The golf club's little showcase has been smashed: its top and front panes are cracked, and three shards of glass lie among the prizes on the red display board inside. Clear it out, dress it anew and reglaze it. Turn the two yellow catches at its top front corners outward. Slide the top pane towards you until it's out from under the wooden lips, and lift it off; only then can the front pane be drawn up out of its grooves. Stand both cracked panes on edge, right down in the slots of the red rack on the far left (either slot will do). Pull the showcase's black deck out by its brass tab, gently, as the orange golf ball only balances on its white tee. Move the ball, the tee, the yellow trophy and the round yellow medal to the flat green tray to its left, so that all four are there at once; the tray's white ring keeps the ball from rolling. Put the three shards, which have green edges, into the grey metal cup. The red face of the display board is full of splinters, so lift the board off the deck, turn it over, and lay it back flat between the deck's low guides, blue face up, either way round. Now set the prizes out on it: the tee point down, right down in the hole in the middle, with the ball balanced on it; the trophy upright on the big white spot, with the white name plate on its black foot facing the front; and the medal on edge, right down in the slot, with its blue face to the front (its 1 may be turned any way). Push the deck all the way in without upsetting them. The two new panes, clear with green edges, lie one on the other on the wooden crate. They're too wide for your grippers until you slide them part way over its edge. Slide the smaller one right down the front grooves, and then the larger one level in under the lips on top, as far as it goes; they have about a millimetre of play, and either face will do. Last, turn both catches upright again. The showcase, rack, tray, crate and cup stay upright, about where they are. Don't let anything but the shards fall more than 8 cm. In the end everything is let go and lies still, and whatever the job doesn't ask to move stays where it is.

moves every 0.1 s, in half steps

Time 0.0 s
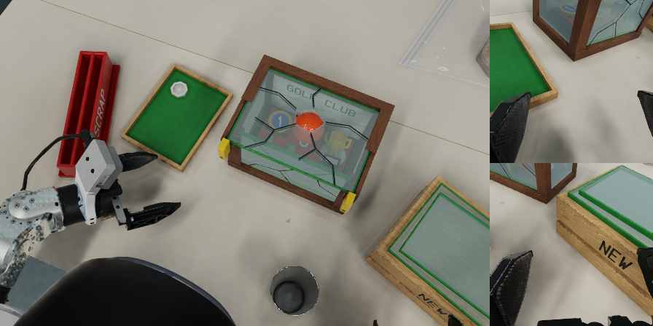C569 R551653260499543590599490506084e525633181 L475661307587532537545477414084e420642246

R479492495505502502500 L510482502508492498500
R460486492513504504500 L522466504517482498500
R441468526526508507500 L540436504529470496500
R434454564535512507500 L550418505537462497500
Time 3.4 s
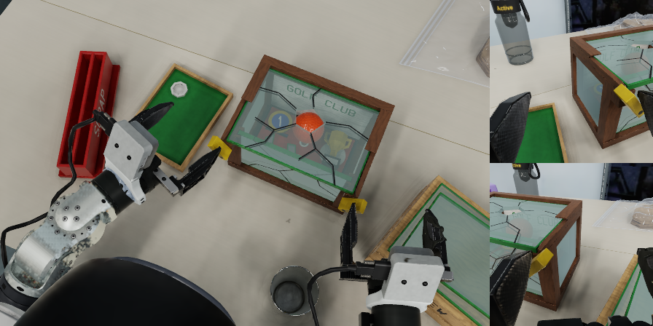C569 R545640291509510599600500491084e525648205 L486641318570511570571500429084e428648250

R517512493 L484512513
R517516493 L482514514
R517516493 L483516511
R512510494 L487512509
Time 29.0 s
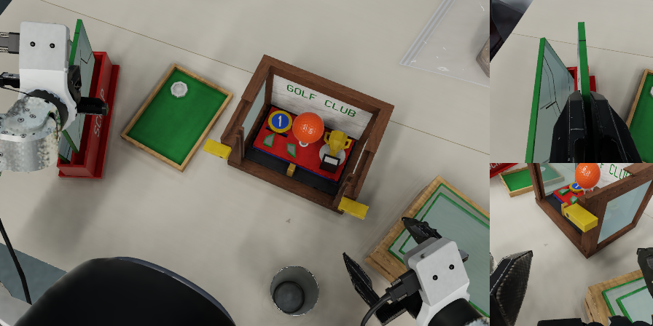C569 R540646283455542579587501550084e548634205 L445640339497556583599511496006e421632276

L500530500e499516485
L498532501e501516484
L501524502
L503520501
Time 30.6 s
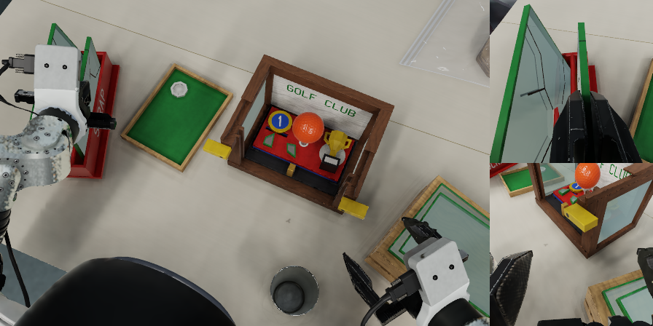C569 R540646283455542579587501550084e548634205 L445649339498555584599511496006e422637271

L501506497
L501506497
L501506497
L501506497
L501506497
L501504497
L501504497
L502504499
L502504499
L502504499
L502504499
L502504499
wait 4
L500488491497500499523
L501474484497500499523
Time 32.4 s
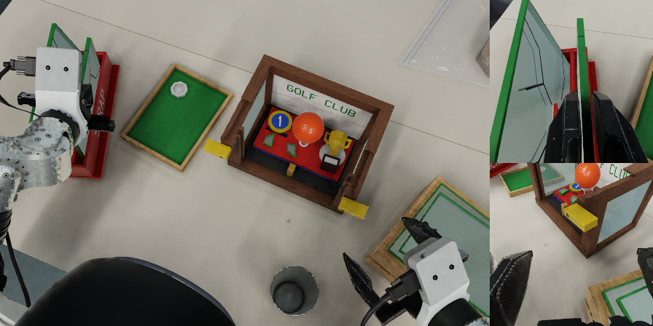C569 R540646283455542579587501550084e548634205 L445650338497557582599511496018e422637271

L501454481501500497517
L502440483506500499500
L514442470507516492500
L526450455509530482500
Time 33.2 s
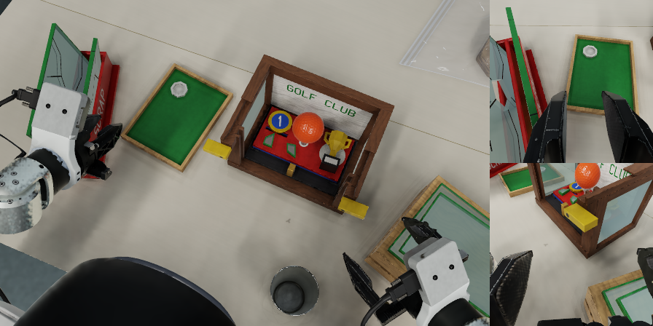C569 R540646283455542579587501550084e548634205 L460646321536555575592494460027e419639261

L615540456513540491500
L612540451514532493500
L613530443519520488500
L612520442521512484500e524522451
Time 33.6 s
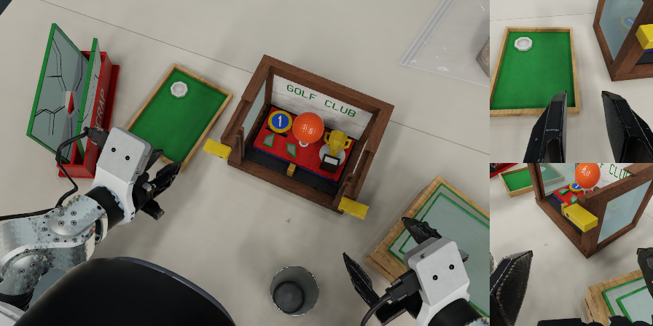C569 R540646283455542579587501550084e548634205 L479656312552549570583491445027e426647254

L621512441525512483500e528518463
L627510440524512481500
L628512465521518489500
L627510488521524496500
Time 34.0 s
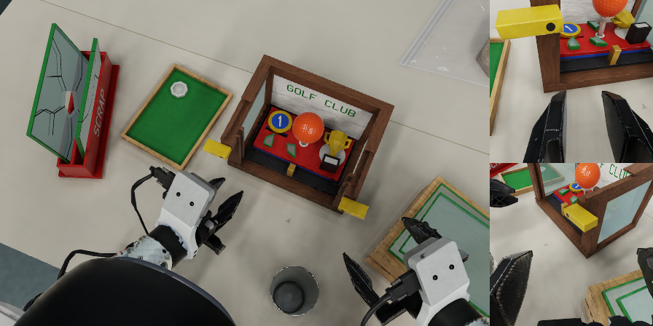C569 R540646283455542579587501550084e548634205 L500659304561536571578491438027e434651251

L603510512516526505500
L579514517511524508500
L560514525506518508500
L554514530505512504500
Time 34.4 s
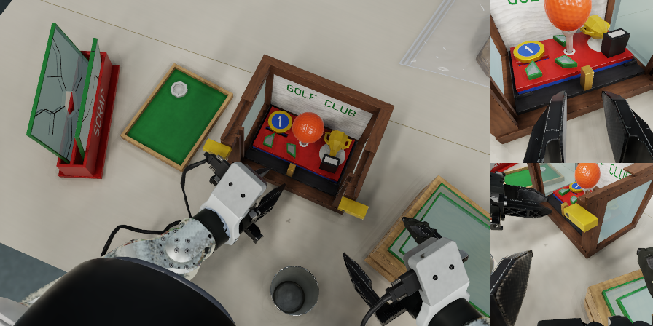C569 R540646283455542579587501550084e548634205 L514662308567535565570499428027e442652260

L544512529504506503500
L537506528
L524498515
L514490509504502495500
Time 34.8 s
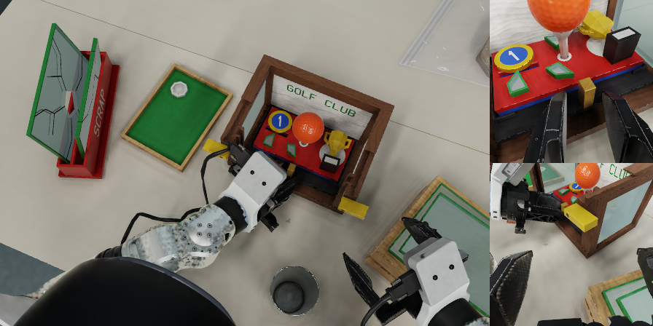C569 R540646283455542579587501550084e548634205 L519666312567538564569500428027e447652264

L508486503506502495500
L508482503506502495500
L505482502507502496500
L507484501505502497500
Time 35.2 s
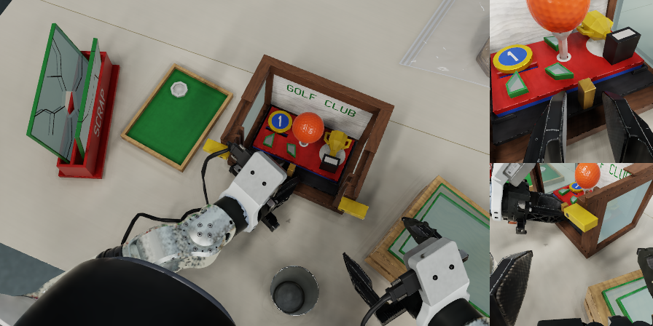C569 R540646283455542579587501550084e548634205 L519665312568537564569500427027e447652264

L507484501504502495500
L504488503
L503492501
L500496500
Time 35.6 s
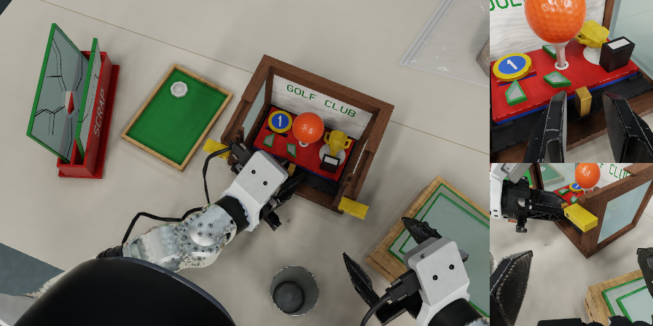C569 R540646283455542579587501550084e548634205 L520664312569534564568500427027e447652264

hold
hold
hold
hold
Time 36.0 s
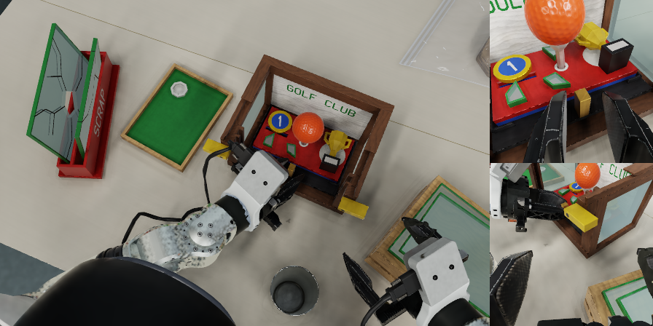C569 R540646283455542579587501550084e548634205 L520663312569534564568500427027e447652264

L500500500500500500479
L500500500500500500479
L500500500500500500490
hold
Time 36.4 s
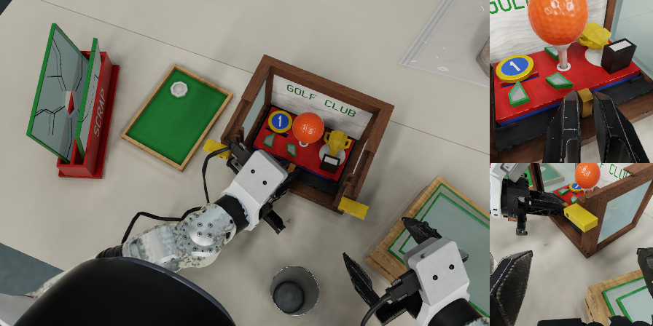C569 R540646283455542579587501550084e548634205 L520663313568534564569500427011e447652264

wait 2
L499504498
L497508499501500497490
L496508493501502497490
L493506486500504500490
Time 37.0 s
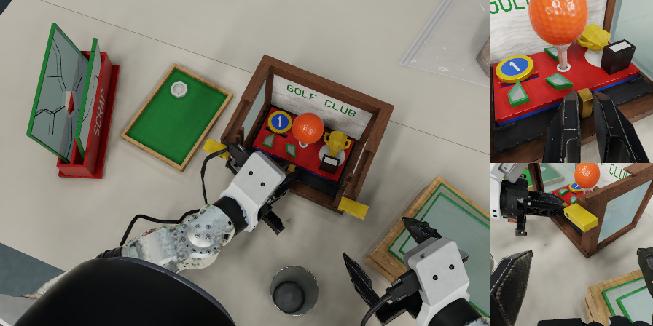C569 R540646283455542579587501550084e548634205 L519663312569532565568499427012e446652263

L489506474498508501490
L485506467498510501490
L484506461498512501490
L482504457499512503490
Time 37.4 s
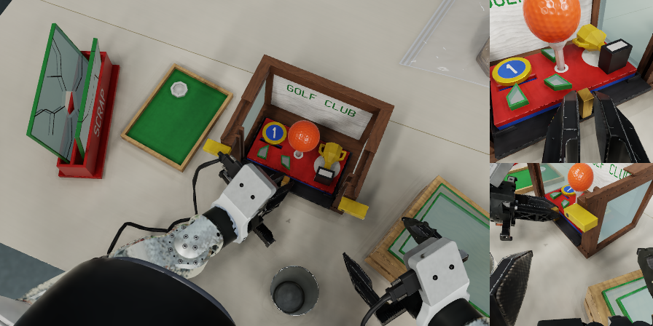C569 R540646283455542579587501550084e548634205 L517663307573531561564499423012e442652261

L481506456497512504490
L480506457497512504490
L479506455499512503490
L479504455499514503490
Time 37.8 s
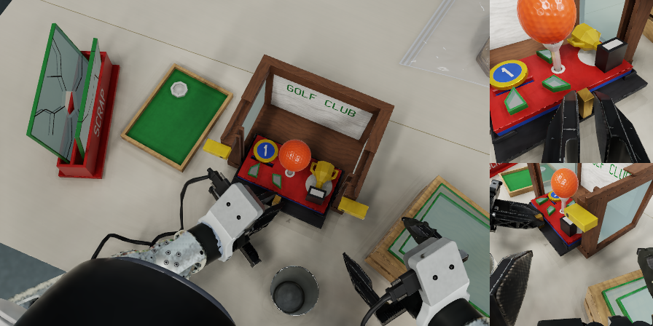C569 R540646283455542579587501550084e548634205 L514663300577532555558499419012e436650259

L480504457499512503490
L480504457499512503490
L478506457499512503490
L480506461499512503490
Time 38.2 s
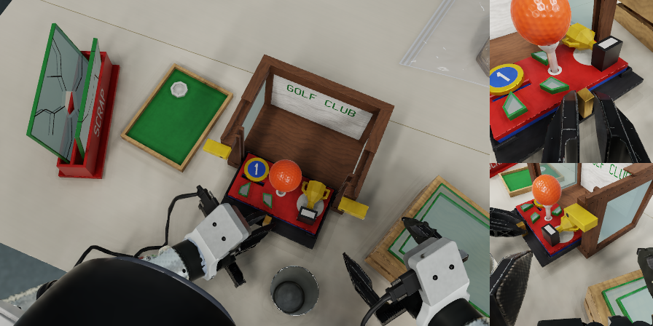C569 R540646283455542579587501550084e548634205 L510663292581532549552500414012e430648256

L485506472499508503490
L487506475
L488506477499504503490
L489506479499506503490
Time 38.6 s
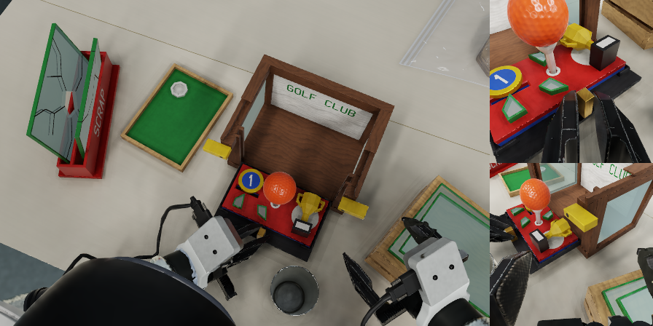C569 R540646283455542579587501550084e548634205 L509663288583532546549500413012e427647254

L488506481499506503490
L488506481
L488506481499504503490
L489506483
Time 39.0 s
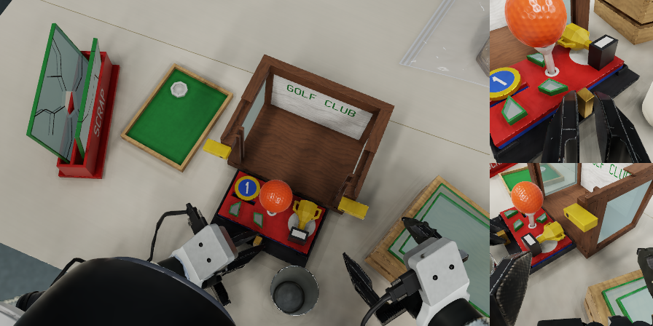C569 R540646283455542579587500550084e548634205 L507663286584533544546500411013e424646254

L492506489
L495506494
L495506496
L496506497
L496506497
L496506497
L496506497
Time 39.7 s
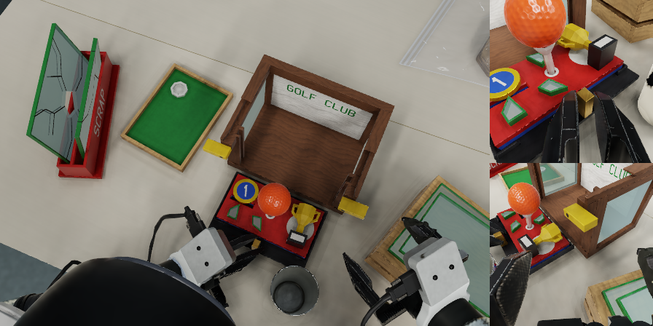C569 R540646283455542579587500550084e548634205 L507663285584532543546500411012e424645253

L496506497
L497504499
L498504501
L498504501
L497504499
L497504499
L498504501
hold
L498504501
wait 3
L500504500498502501516
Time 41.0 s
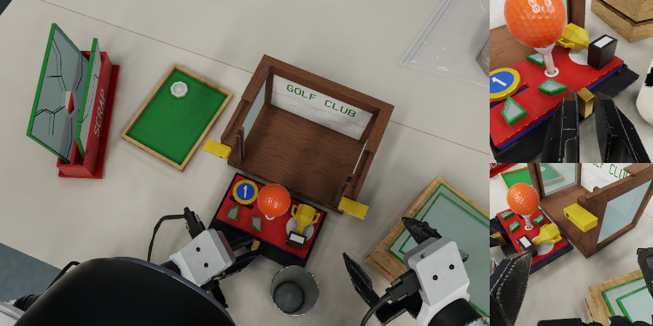C569 R540646283455542579587500550084e548634205 L507664284584533543546500411014e424645253

L500502500498502501516
L500498500499500498512
L505484502503498492500
L505484502503498492500
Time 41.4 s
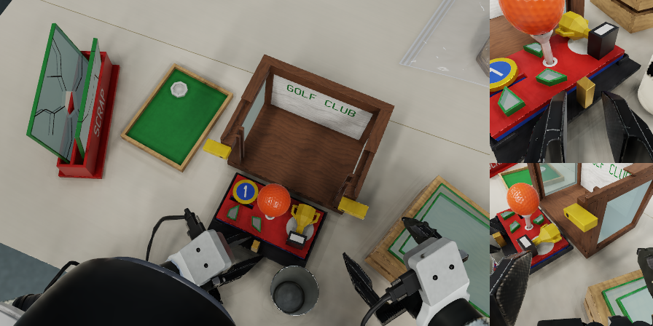C569 R540646283455542579587500550084e548634205 L506665284584535542545500411027e423645253

L505488502
L504494500
L493482495
L481468490
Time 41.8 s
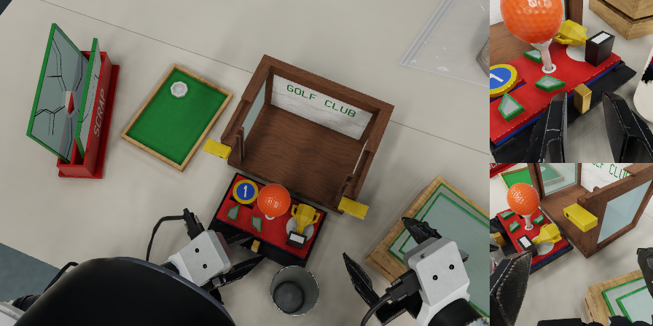C569 R540646283455542579587500550084e548634205 L506663283584533542545499411027e422644253

L468450487504508498500
L467438488503516494500
L483444511503520492500
L502448535502516490500
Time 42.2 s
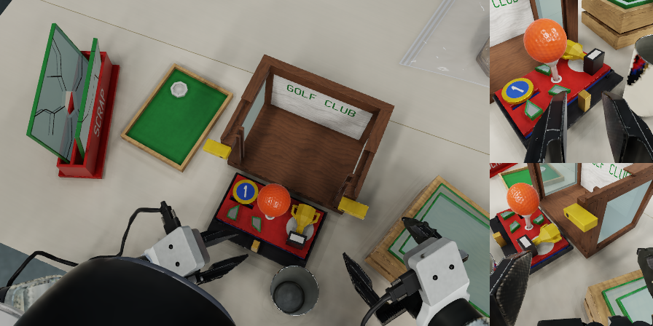C569 R540646283455542579587500550084e548634205 L502653284588530536537501407027e416638255

L514462553503512492500
L514478558498510496500
L509494552
L505500540496502502500
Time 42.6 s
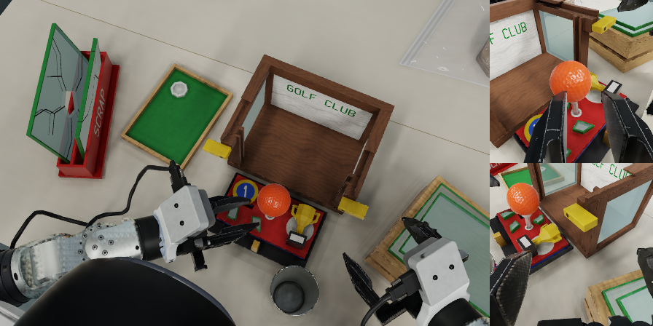C569 R540646283455542579587500550084e548634205 L505648292592525530531500405027e419639263

L499504523e501490520
L497504515e498490513
L496504509
L497502508
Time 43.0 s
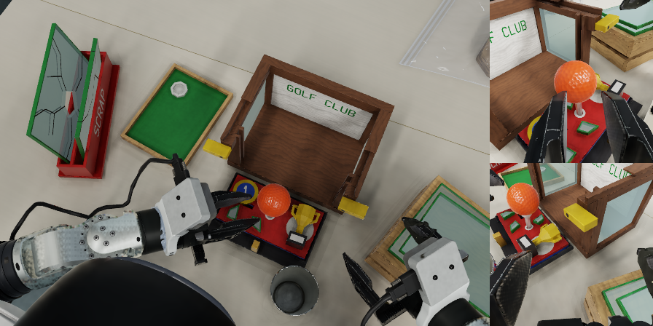C569 R540646283455542579587500550084e548634205 L505648293592526529530499405027e419638265

L497502508
L497502508
L497502508
L498500505
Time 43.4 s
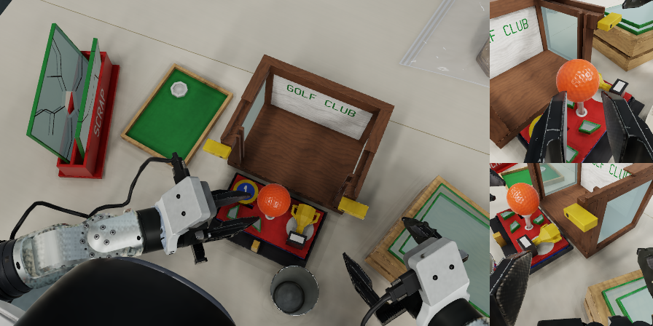C569 R540646283455542579587500550084e548634205 L505649293592527529531499405027e419638265

L500500504
L499498503
hold
hold
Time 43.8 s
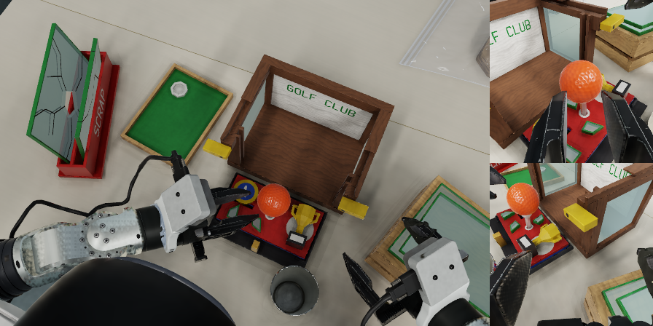C569 R540646283455542579587500550084e548634205 L505648294592526530531500405027e419638265

hold
hold
L499502498500500500534
L499502498500500500534
